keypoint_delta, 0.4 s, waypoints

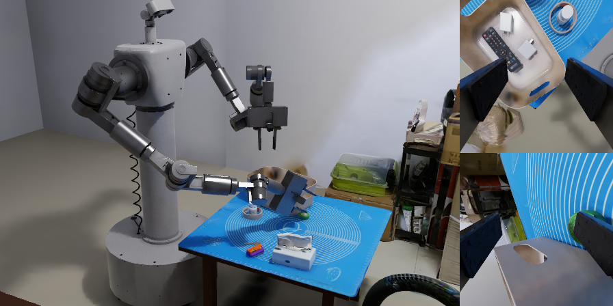R 322 851 1739, 70 53 48, -46 85 -26, 71. L 160 664 1900, 0 99 -13, -98 -3 -20, 56. Camera 931, 0 34 94, 100 0 0

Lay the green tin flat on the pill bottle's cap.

R501505503503492501504501495 L499501499494499498503500500
